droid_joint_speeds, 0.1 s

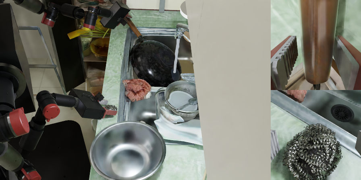R joints 100 -100 -114 -132 -16 91 -4, 357 -163 38, 80 12 -59, 24 -96 14, 70. L joints -127 -69 147 -98 11 96 32, 612 419 34, 68 42 -60, -67 3 -74, 33. Camera 182 -1050 1076, 21 66 -72, 95 -31 0

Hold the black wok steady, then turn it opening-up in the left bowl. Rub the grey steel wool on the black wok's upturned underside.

[0.00, 0.00, 0.00, 0.00, 0.00, 0.00, 0.00, 0.09, 0.00, 0.00, 0.00, 0.00, 0.00, 0.00, 0.00, 0.62]
